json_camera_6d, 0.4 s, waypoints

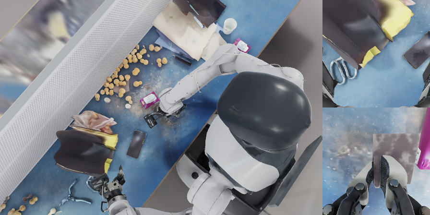R 10 25 1367, -13 24 96, -55 -83 13, 8. L -245 297 1162, -41 -60 69, 87 -48 10, 121. Camera 1411, 0 -15 -99
{"right": {"position": [0.010, 0.025, 1.367], "rotation": [-0.826, 0.510, -0.240, -0.547, -0.827, 0.127], "gripper": 0.008}, "left": {"position": [-0.245, 0.297, 1.162], "rotation": [-0.273, -0.636, -0.722, 0.870, -0.484, 0.097], "gripper": 0.121}}

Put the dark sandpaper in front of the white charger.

{"right": {"position": [0.002, 0.030, 1.376], "rotation": [-0.827, 0.509, -0.239, -0.547, -0.828, 0.126], "gripper": 0.000}, "left": {"position": [-0.245, 0.297, 1.162], "rotation": [-0.273, -0.636, -0.722, 0.870, -0.484, 0.097], "gripper": 0.121}}
